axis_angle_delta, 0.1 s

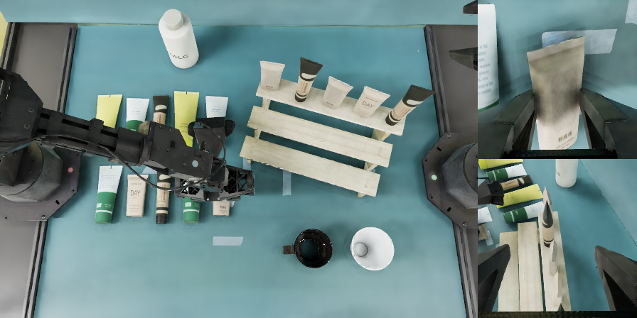R 90 -254 404, 33 80 -50, 92 -39 0, 62. L -35 60 14, -1 -9 -100, 3 -100 9, 27. Camera -173 -2 778, 27 3 -96, 2 -100 -3

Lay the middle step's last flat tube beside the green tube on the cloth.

right position: 0.0 0.0 0.0; rotation: -0.74 0.65 0.14 0.1
left position: 0.0 0.0 0.0; gripper: 5.1
